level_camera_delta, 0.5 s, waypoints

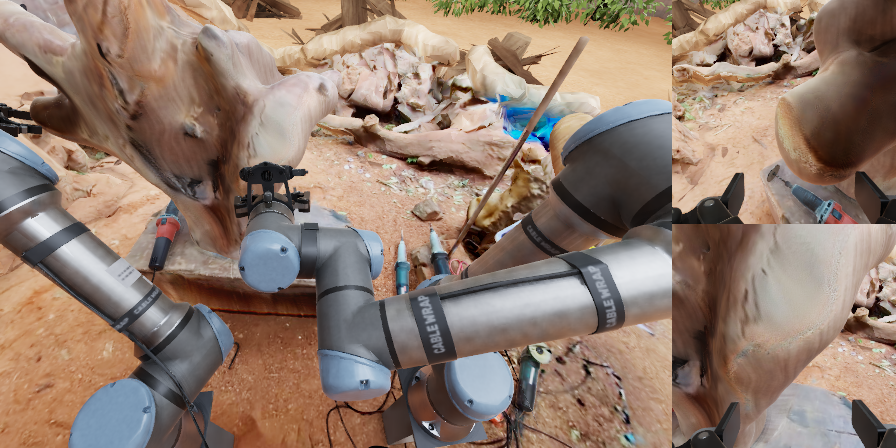R -110 438 477, -14 43 89, 99 0 16, 88. L -762 439 706, 62 50 60, 70 0 -71, 88. Camera 891, 5 74 67, 100 -6 0

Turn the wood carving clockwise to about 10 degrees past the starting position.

R500500500 L493492494500500500499
